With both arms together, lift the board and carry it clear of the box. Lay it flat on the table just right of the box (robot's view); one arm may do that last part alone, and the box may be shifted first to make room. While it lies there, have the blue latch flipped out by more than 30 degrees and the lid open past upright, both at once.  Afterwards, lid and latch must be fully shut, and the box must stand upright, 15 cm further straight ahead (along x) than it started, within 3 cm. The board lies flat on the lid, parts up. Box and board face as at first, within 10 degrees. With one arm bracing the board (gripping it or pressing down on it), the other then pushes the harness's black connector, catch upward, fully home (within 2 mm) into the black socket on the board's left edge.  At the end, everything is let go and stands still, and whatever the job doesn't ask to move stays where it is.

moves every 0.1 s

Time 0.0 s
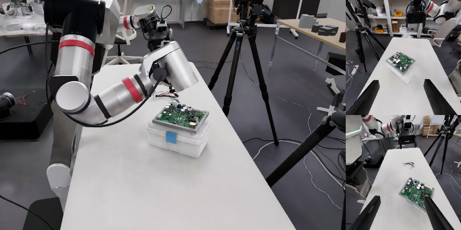C530 R492588470486549586599506512087e443575398 L489593549524544413404499473088e412575613

R502504504498497498500 L501504499501502496494
R504508508495494496500 L501509497502503491494
R506509510494492495500e521483491 L501511496502503490500
R505507507495494496500e518479488 L500509497502503493500e497499500
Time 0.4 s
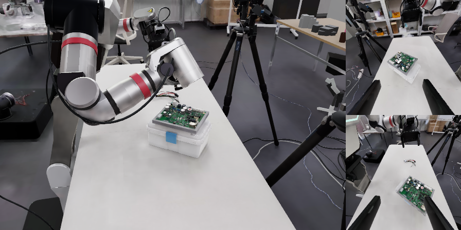C530 R493591473482555582598502520087e449572397 L490596548525543413403511478082e411577611

R504507507495494496500 L501509497502503493494e499498501
R505508509495493495500 L501511497502503491494
R506509510494492494500e523483496 L501512496502503490500
R504508507495494496500e519478493 L501509497502502493500
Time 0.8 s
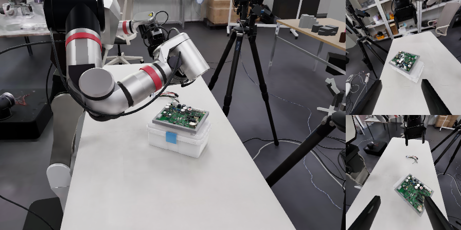C530 R495594477479562575596497529087e456567396 L490600547526543413404524483077e410578610

R504508506495494496500 L501509497502503493494
R505508509495493495500 L501510497502504491494
R506508510494492495500e524485503 L501511496502503490500
R505507508495494496500e520481500 L500509497502502493500
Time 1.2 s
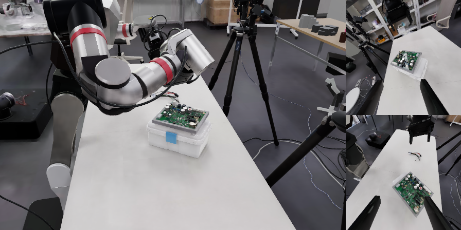C530 R497597480476569568592494539087e464562397 L491604545528542414408537488072e409580607

R505507506495494496500 L500509497502503493494
R505509508495493495500 L501510497502503491494
R506509510495493495500e521489509 L501511496502503490500
R505507508496494496500e519485505 L501510497502503492500
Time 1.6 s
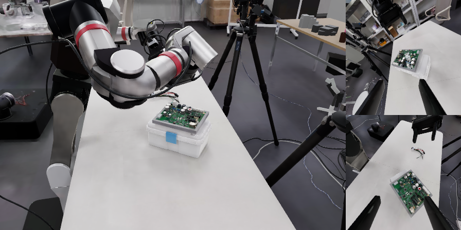C530 R499601483474575561587491548087e472559399 L491608544529541414413549494067e408582605

R505507507495494496500 L501509497502503493494
R506508509494493495500 L501510497502503491494
R506508510494492495500 L502511496502503490500
R505506508496494496500e516489509 L501509497501502493500
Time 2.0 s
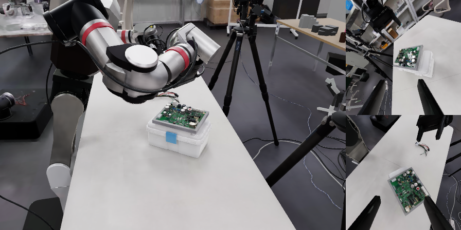C530 R502604487474581552582490557087e479557404 L492612543530540413420560500062e408585602

R505507508496494496500e517486509 L501509497501503493494
R506509508494493495500 L501511497502503491494
R506509510494492494500 L501511496503504490500
R504506508495494496500 L501508497502503493500
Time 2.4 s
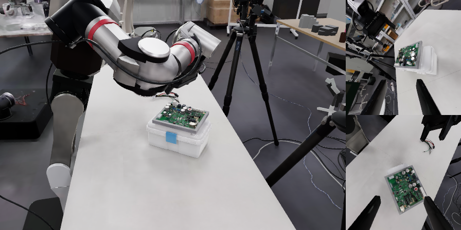C530 R504607490475586544576489564087e484555409 L492615542531539413428569505056e408586600

R505507508495494496500e514489512 L501509497502502493494
R506508509495493495500e516487514 L501510496502503491494
R507508509494493494500 L501511496502504490500
R505507508496494496500 L501509497501503493500
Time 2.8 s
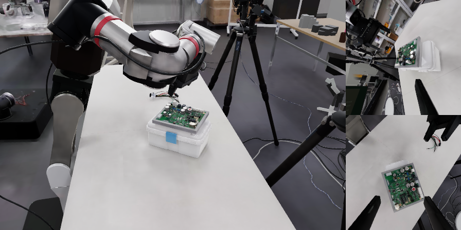C530 R506611493477591534568490572087e491552416 L493620541532537413438578511051e408588597

R504507508496494496500 L501508496501503493494
R506508509494493495500e514488518 L501509496502503491494
R506509511494492495500e516485521 L501511496502503490500
R505506508495494496500 L501509497502503492500
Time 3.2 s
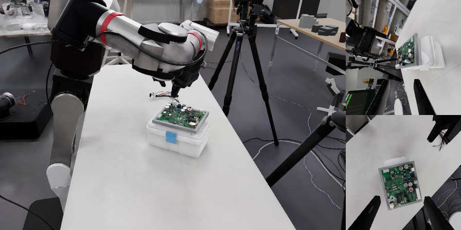C530 R508614497480595525560491579087e496549423 L493624540533536412450585516046e408590595

R504507508496494496500 L501509496502503493494
R506508508495494495500 L501509496502503492494
R505508508495493495500e510489519 L500509496502503492500
R505506508495494496500e510486518 L501508497502503492500
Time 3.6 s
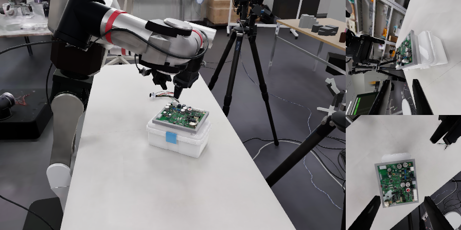C530 R510617499484597518553493584087e498548429 L493627538533535412459589520041e409591593

R504503505497496498500 L501505497501502495500
R503503505498496498500 L500505497501502496494
R503505504497496497500 L500506497501502495494
R503505506496496497500e506490515 L500506497501502495500
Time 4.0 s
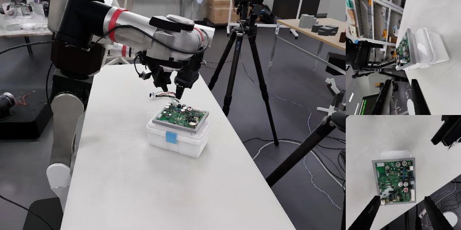C530 R511619502487598512548495588087e501546434 L494630538533534412468592523036e410592591

R503505505497496497500e506487514 L500505498501502496500
R503503505497496497500 L501504498501502496500
R502503504497497498500 L501504497500502496500
R503503504498497498500 L500503497500502496500
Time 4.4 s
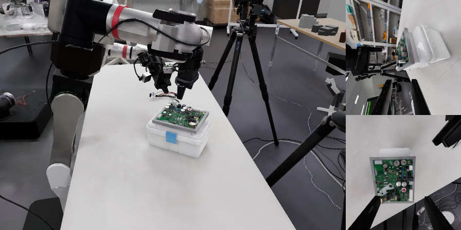C530 R512620504490599508543497590087e502543439 L494631537533533411475593525036e410593590

R503503503498497498500 L500503498500501497500
R501501501e502490506 L500503498501501497494
R500500501e502488503 L500503498501501497494
L500503498501501497500
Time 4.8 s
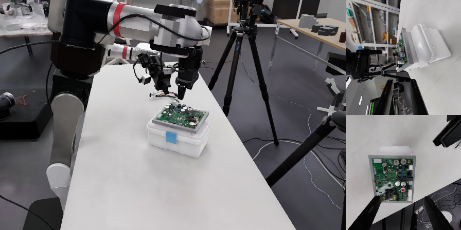C530 R513621504491599506541498591087e503541441 L494632536533532411479594527031e411593589

L501503498500501497500
L501503499
L500503499500501498500
L500502498501501497500
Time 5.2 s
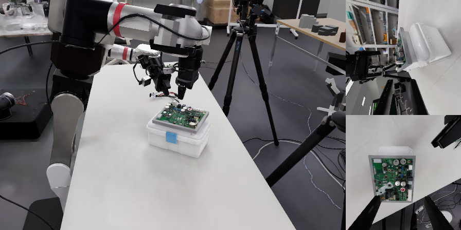C530 R513621504491599506541498591087e503540441 L494634536533532411483595528030e411593588

Re501491501 L501502498501501497500
Re501490502 L501503498
R502499499 L500503498500501498500
L500503498500501497500
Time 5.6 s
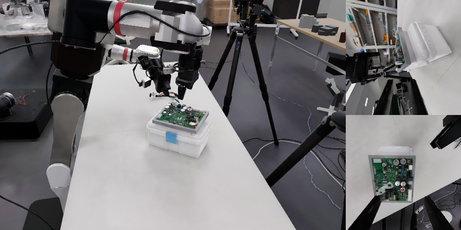C530 R513621504491599506541498591087e503538442 L494635536533532411487595529030e412594588

L500502499500501498500
L501502499500501498500e503499503
L501501498501501498500
L500501499
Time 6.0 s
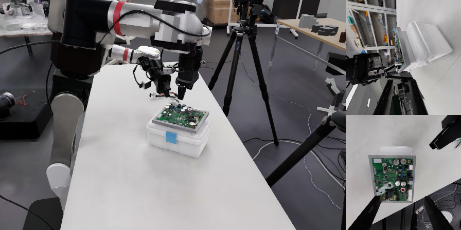C530 R513621504491599506542498591087e503538442 L494636535533531411490595529030e412594588

L500500500
hold
hold
R500506500500500500494 L501504497
R500512501500500500494 L503506493
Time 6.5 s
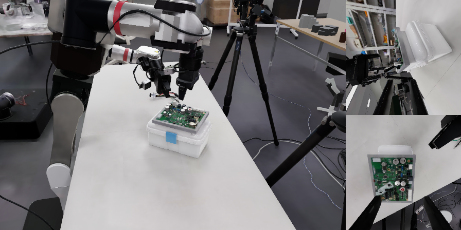C530 R513622504491599506542498591084e503539442 L495637535533532411489595530030e413594588

R499516501 L505507490
R499516501 L505507490
R499515501 L505507491
R499514501 L504506491
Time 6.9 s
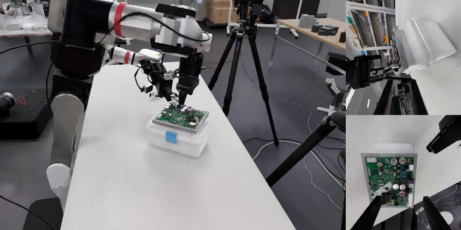C530 R514628505491599506542498591082e503542443 L496639531533532411489595530030e415595585

R499513500 L504505492
R499512500 L503505493
R499511501 L503505494
R499507501 L502503496
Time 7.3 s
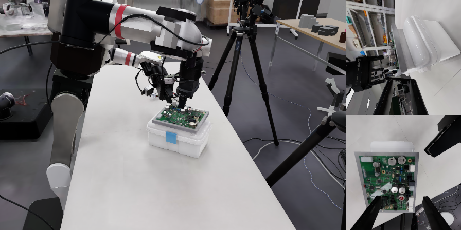C530 R514631505491599506542498591082e503544444 L497641529533532411489595530030e417596584

R498507500 L502501496
R499508500 L502502495
R498509500 L502502494
R499507501 L502502495
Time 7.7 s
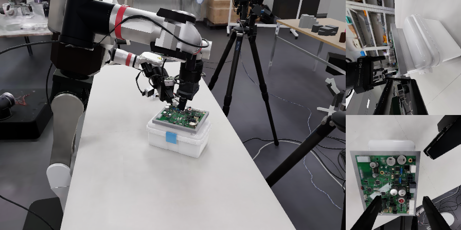C530 R514634505491599506542498591082e503546445 L498642527533532411489595530030e418596583

R498507501 L502502495e505499503
R499507500 L502502495e505499504
R498506500 L501502497
R498505500 L501501497
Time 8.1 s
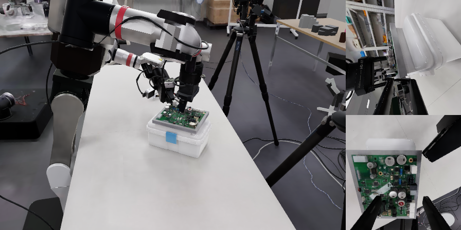C530 R514636505491599506542498591082e502547445 L499643526533532411490595530030e419596584

R498504501 L501501498
R499504500 L502500497
R499504501 L502500497
R498505500 L501501497
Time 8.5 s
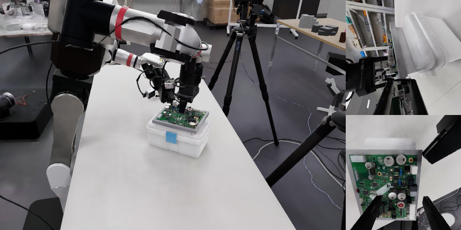C530 R514637505491599506542498591082e502547446 L499643525533532411490595530030e419596583

R498505500 L501501497
R498504500 L501501497
R498504501 L501500497
R498504501 L501501497
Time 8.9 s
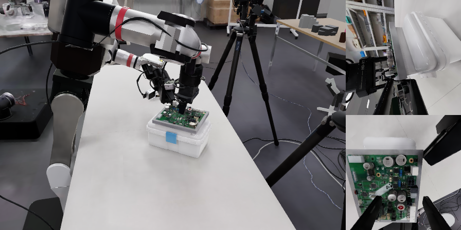C530 R514638505491599506542498591082e502548446 L499643524533532411490595530030e419596583

R499505500 L501500497e504499504
R499504500 L501501497e504498504
R498504500
R498504500 L501500498
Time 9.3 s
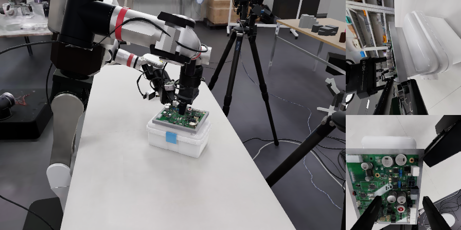C530 R514639505491599506542498591082e502549446 L499644523533532411490595530030e420596584

R498504500 L501500498
R498503500500500501460 L501500498499501499478
R498502501500500501460 L501500499499501500478
R498502501500500500472 L501500499500500500488
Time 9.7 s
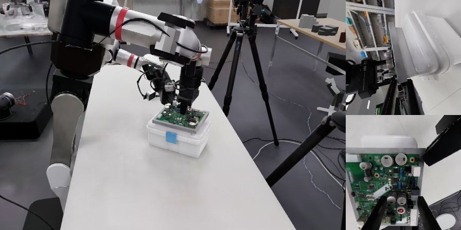C530 R514640505491599506542498591060e502549446 L500644523532531411490595529017e421596583

R498501501500500500481 L501499500500500500493
R498501501500500500481 L501499500500500500493
R498501501500500500481 L500500500500500500493
R498501501 L500500500
R498501501
R498501501
R498501501
R498501501
R498501501
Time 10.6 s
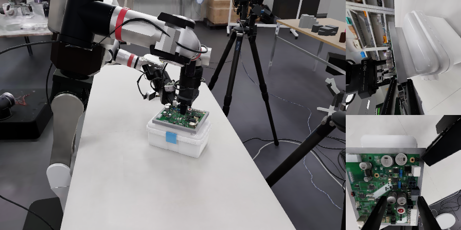C530 R514640505491599506542498591060e502549446 L500644523532531411490595530017e421596584

R498501501
R498501501
R498501501
R498501501
R498501501
R498501501
R498501501
R498495501 L500494500
R498489501 L500488500
R499485501 L501484499
R499484501 L501483499
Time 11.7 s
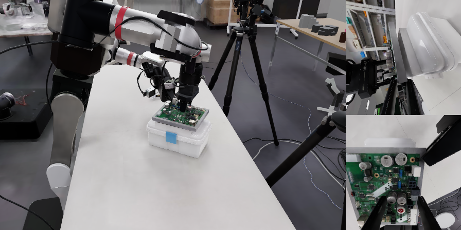C530 R514636505491599506542498591060e502547445 L499640523532532411490595530017e419595585

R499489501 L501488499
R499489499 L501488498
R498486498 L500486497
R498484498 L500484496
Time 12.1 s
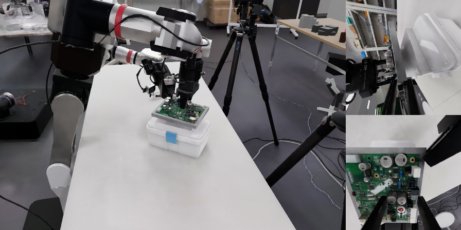C530 R513631504491599506542498591053e503544443 L500634522532531411490595529013e418595587

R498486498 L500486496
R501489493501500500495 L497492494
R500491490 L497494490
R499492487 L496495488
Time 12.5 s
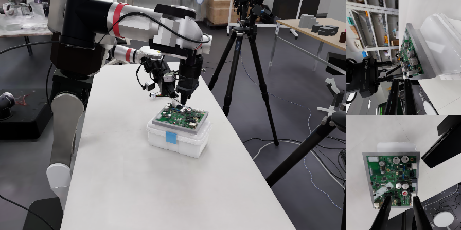C530 R513627501491599507542498591041e503541440 L500630519533531411490595530009e417594588

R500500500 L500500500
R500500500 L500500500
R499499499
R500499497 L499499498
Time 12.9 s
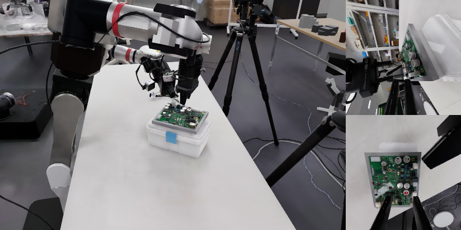C530 R513627500491599507542497591041e503541439 L500630518532531411490595529009e417594587

hold
hold
R501501501500500500512 L498503505500500500508
R501503503500499500512 L496505510500499500508
